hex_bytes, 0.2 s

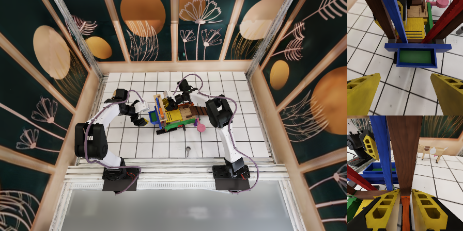R -80 849 566, -92 32 -25, -26 0 97, 20. L -184 831 496, 61 76 23, 30 4 -95, 92. Camera 951, -1 86 51, 100 1 0

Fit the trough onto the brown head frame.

800800800800800800FFF8008008007F88017F4024
